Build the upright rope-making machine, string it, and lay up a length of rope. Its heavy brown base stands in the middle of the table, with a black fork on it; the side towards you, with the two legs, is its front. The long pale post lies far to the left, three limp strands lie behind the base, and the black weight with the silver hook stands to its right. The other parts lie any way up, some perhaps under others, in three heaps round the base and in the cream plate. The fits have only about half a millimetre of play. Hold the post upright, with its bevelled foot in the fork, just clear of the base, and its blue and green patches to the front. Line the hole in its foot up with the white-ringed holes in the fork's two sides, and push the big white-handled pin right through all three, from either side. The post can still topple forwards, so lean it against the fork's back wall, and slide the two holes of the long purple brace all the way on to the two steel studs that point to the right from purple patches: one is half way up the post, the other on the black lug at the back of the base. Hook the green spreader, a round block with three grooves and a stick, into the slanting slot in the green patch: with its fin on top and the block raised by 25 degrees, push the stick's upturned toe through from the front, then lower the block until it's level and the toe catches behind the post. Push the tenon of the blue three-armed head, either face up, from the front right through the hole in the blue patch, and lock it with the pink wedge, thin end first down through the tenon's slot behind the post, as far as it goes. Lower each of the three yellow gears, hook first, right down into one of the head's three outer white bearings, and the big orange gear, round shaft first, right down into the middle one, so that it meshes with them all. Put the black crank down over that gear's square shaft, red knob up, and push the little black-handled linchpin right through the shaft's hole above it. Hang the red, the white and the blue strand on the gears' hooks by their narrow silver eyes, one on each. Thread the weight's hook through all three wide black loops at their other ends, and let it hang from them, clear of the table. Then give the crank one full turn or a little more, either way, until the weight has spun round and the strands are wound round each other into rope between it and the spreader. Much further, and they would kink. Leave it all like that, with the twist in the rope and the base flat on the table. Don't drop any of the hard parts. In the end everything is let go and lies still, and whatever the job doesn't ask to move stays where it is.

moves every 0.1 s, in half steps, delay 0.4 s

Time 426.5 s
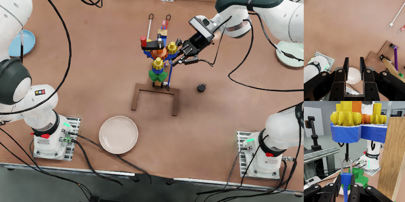C567 R521703377422523442441501581022e629622332 L441660424490599504594508534024e397619318

hold
R500500500500500500515 L510524507
R500500500500500500515 L521546517500502500500
R510498507500500500515 L531570522500506498500
R519494515500500500506 L538584526500506498500
R529492520 L542590527500508498500
R527492518 L533566522498506498500
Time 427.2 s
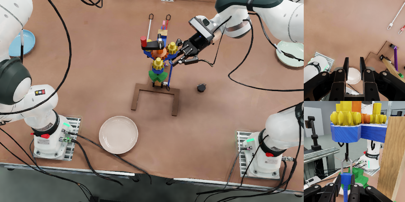C567 R521703377422523442441501581030e629622332 L442662425490599505594508533024e397620318

R533492522 L538566524496506496523
R540490525 L540568527496508496523
R548490529 L546578533498508496521
R540492523 L538566528498508498507
R533498514502504500500 L540570527498508498500
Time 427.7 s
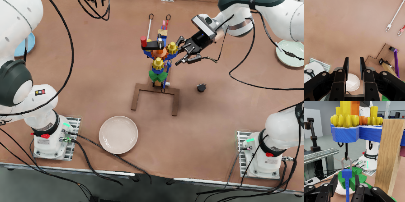C567 R524702379421521443442501581037e630622332 L447675429490599507595508530025e398620318

R522504505500510502500 L542572529498508498500
R520506495498516504500 L548580533498508498500
R516504493500516506500 L542564525498506498500
R513504491501522508500 L546568527498506498500
R513502491503526508500 L548570529498506498500
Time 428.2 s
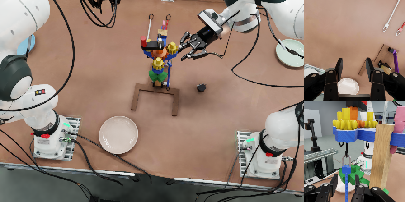C567 R530701384420521444443501582037e631622333 L453688433492599509597506524047e398619324

R511504489503532510500 L554580531500506496500
R511504489504526506500 L550566523498504496500
R513506489504528506500 L552572523496504494500
R514506493504530506500 L554574527498506494500
R514506495505534508500 L562582530498508494500
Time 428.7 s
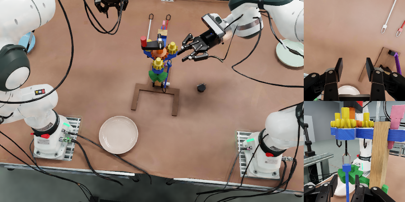C567 R531702384414515451450502587037e632621330 L457700437492599510598506518047e396619330

R514506493504526506500 L558568522498504494500
R513508491504528506500 L561574520496504494500
R514506493504530506500 L566578522496506494500
R512508493505532508500 L572586523498508494500
R511508489504526506500 L567572518495506492500
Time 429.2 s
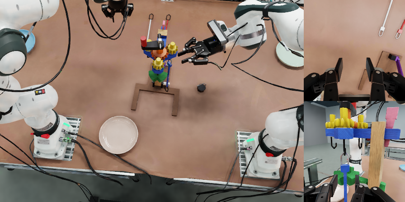C567 R531703383407509464464502593037e632619323 L462712442493599513599506512047e393619342

R511510487504526504500 L567576520495504492500
R509510487504526504500 L566578526495504492500e502544600
R509510487504530506500 L570586530498506494500
R509508485504524504500 L564572522498504494500
R509506485506516500500 L567578520498504496500
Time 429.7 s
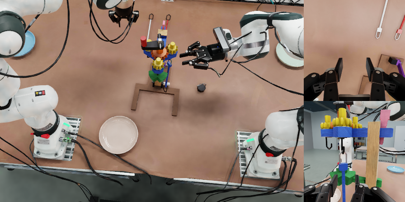C567 R532704382402503478478503598037e631618317 L467725446494599514600505505047e390622356

R507502490506510498500 L568584524498504496500
R504498496508508497500 L570592530498504496500
R502498496508506497500 L564580522
R502500496506506496500 L566588522496502496500
R502500494506504496500 L568592524498502496500
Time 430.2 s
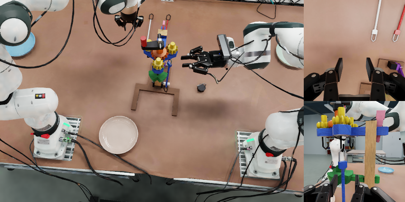C567 R533706381401498490490504599037e631618313 L473736450497599515600503499047e390627367

R504498494 L570600528500504496500
R504496496 L563586520
R504498500 L563592520
L561590520498500498500
R500502504 L559588520
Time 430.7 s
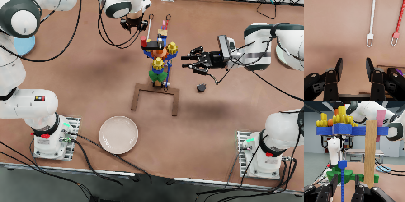C567 R533706381400500492492501600037e631618310 L480749455499599515600502492047e392635378

R500502504 L559584516500500498500
R498502504 L553574511
R498502502 L547566509
R496502502 L543558507
R496502502 L540554505500496500500
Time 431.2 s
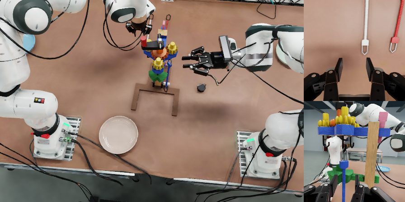C567 R534705380400501493493500600037e631618307 L485759459501599515599501489047e396643386

R498502502 L538552504
R498502502 L538552502
R498502502 L536552500
L536554500498496502500
R498498502 L534552498
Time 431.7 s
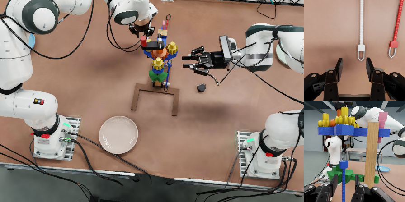C567 R534705380400501493493500600037e631618307 L488766462502599516599500487047e398648390

R498496502 L532546496
R498496502 L528542494
R498496502 L526538494
L524536492
L522536493
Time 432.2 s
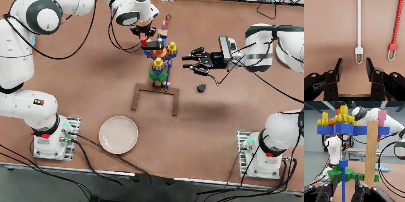C567 R534706380400501493493501600036e631618308 L490769463503599515599499487047e400651391

L519534491
L514526493
L506514498
hold
L494494504
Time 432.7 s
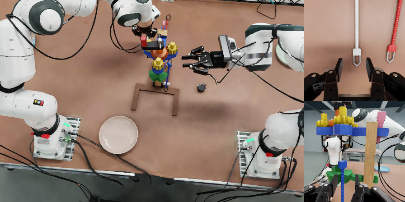C567 R534705381400500493493501600036e631618308 L492771462502599516599500488047e401653393

L494490502
L496492498
L496494494
L496494494
L496494494
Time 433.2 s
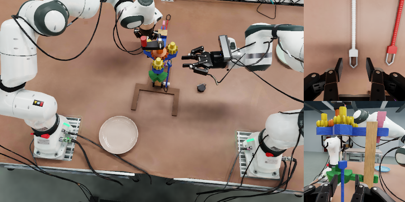C567 R534705381400500493493501600036e631618309 L494774462501599515599500489047e403656394

L496494494
L496496494
L494496494
L494496494
L494498494
L496498496
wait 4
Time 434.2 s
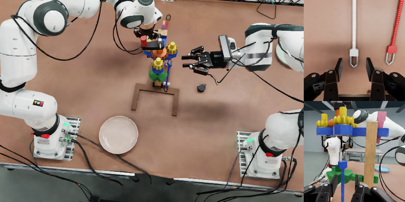C567 R534705381400500493493501600036e631618309 L494773462501599515599501489047e403655394

hold
L502508502
L502514502
L502518504
L504524506500502498500
L505528508
L507532510
L511536511
L513538513
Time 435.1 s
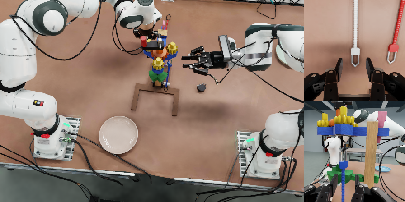C567 R534706381400500492492501600036e631618309 L493774461501599515599501489047e402655393

L515534513
L517534513
L517534515
L519534515
L519536517
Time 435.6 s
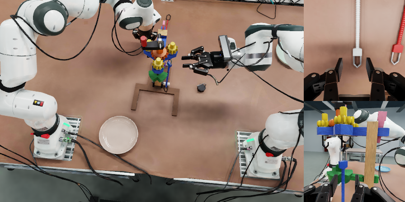C567 R534706381400500492492501600036e631618309 L491776461500599514599502488047e402656394

L519538517
L521540519
L521540519
L523540521
L524538523
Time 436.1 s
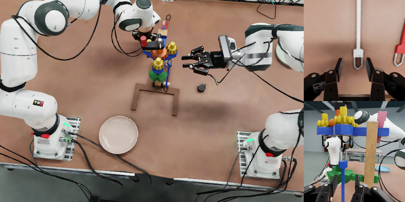C567 R534705381400500492492501600036e631618309 L491779461500599514599501488047e402657395

L524538523
L524534523
L523532521
L523530519
L523530519
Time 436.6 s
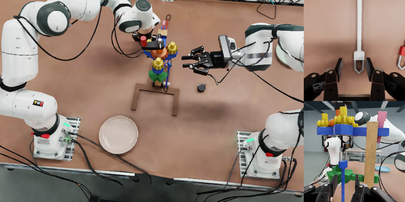C567 R534705381400500492492501600036e631618309 L491783462501599514599501487047e403659396

L521532517
L521528517
L521526517
L521522517
L521520519
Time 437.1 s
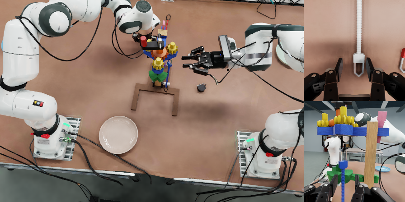C567 R534705381400500492492501600036e631618309 L491785462501599514599501487047e404661397

L521520519
L521520517
L519520515
L515516509
L508508505
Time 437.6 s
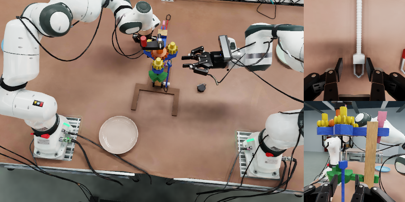C567 R534705381400500492492501600036e631618309 L491786462501599514599501487047e404662397

L502500504
L496498500
L496498498
L496498498500500500460
L496498498500500500460
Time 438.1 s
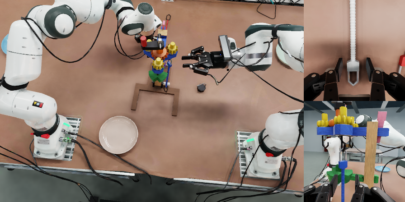C567 R534705381400500492492501600036e631618309 L494789464502599515599500488047e406665398

L494496496500500500460
L500500500
L500500500500500500505
L500500500500500500505
L500500500500500500505
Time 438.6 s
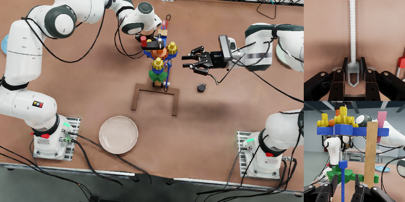C567 R534705381400500492492501600036e631618309 L494788465502599515599500488024e406665398

hold
hold
hold
L500496496
L500494494
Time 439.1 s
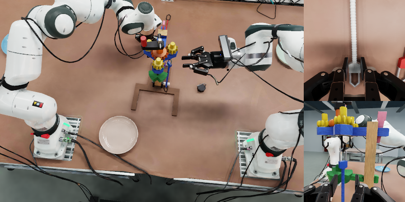C567 R534705381400500492492501600036e631618309 L495788465502599515599500488026e406665398

L499496492
L499496490
L499496490
L497496490
L497496492
L497496492
L495496492
L495496492
L495496492
L495496492
L495496492
L494496494
L494496496
L496496500
L496496502
L498496504
L498496504
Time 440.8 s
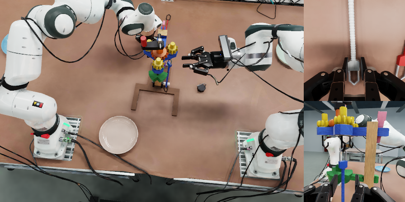C567 R534705381400500492492501600036e631618309 L495788464502599515599500488026e406665398

hold
hold
hold
hold
hold
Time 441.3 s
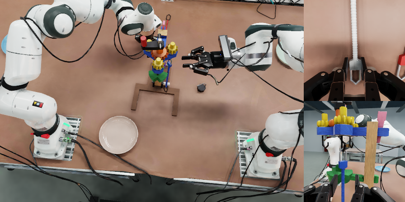C567 R534705381400500492492501600036e631618309 L494788464502599516599500488026e406664397

hold
L500500500500500500474
L500500500500500500474
L500486500500500500476
L500474500500500500479
L500454500500500500479
L498440498498500502479
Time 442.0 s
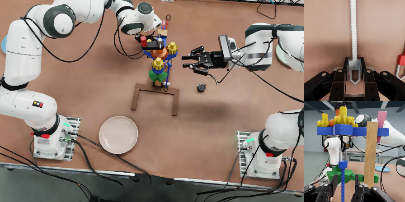C567 R534705381400500492492501600036e631618309 L494787464502599516599500488021e405663397

L494434496
L492436493
L493456490
L493476490
L493492488494502500490
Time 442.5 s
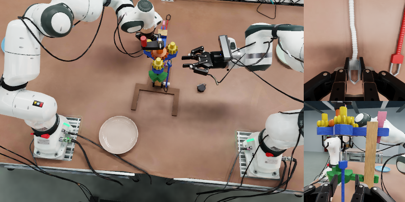C567 R534705381400500492492501600036e631618309 L495782465503599517599499488021e405662397

L495502490494502500490
L495502490494502500490
L497500492494502500490
L500498496
hold
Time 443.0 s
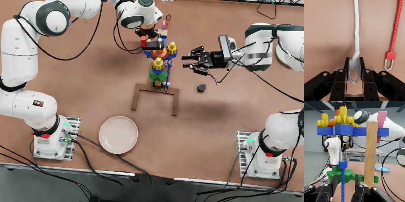C567 R534705381400500492492501600036e631618309 L495775465502598518599500489021e404657395

hold
hold
hold
hold
hold
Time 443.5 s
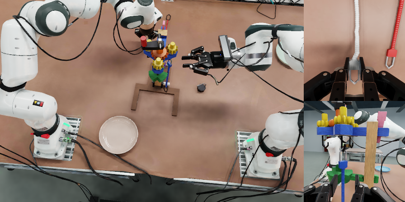C567 R534705381400500492492501600036e631618309 L494775464502599515599500488021e403657395

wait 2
L482486505
L464470508
L431442513
L401420512
L376406508
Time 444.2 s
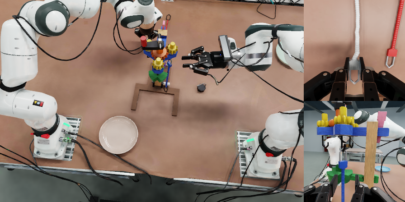C567 R534705381400500492492501600036e631618309 L494775464502599515599500488021e402656394

L362402505
L358402499
L359406495
L363410495
L365412495
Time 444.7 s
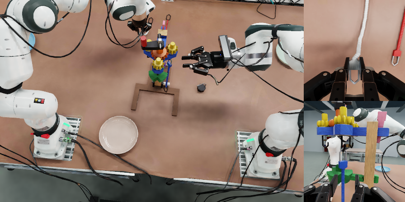C567 R534705381400500492492501600036e631618309 L480761469503599514599498489021e393648390

L364414497
L364414497
L360414497506502506490e489430388
L357414495509504509490e506434383
L363422491516516525490
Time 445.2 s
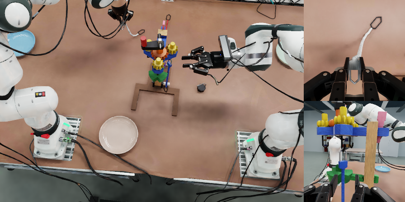C567 R534705381400500492492501600036e631618309 L459745471504599514599498488021e382635380

L369426486523528539490
L394440479527536550490
L412450474532542558490
L428460475536546562490
L439468480538550564490
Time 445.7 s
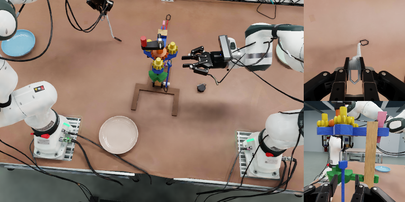C567 R534705381400500492492501600036e631618309 L435730473500599516598502482021e379625364

L451474479538550564490
L459476481538552562490
L473478478538552560490
L482478475538552560490
L492478470540550560490
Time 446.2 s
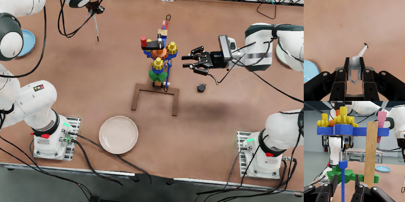C567 R534705381400500492492501600036e631618309 L422724468476591534583537459021e388619346

L498478468540550558490e572518399
L506480466540550558490e576524397
L514482463538552556490
L525484458536552554490
L529484454536554554490
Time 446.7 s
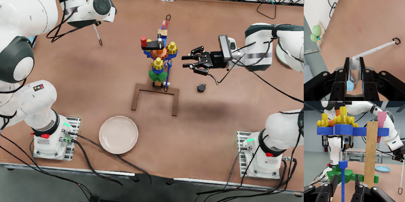C567 R534705381400500492492501600036e631618309 L419723463461570560546571447021e398619332

L533484452536554554490
L537484448536554554490
L542484443534554554490
L548482439534554556490
L558480434534554554490
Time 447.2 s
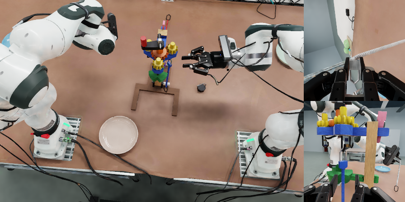C567 R534705381400500492492501600036e631618309 L423723455465538585494590457021e410624316

L563480428534556554490
L571478423534556554490
L575478419531556552490
L581476413531558552490
L584474408529558552490
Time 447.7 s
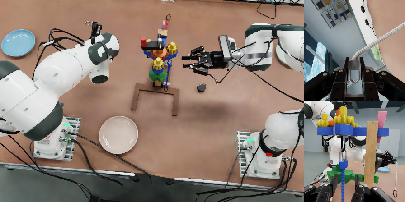C567 R534705381400500492492501600036e631618309 L430723446482515597454586478021e418632301

L590472402530558554490
L593468396530558556490
L599462387530556556490
L603458383528554556490
L604454379525550552490
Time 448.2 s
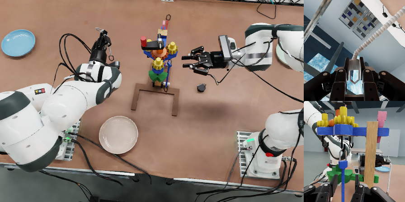C567 R534705381400500492492501600036e631618309 L445720430516495599423562516021e415643282

L600452379523546551490
L597448382521542545490
L593446384519538543490
L585444388516532537490e390558449
L585440390514528535490e403550460
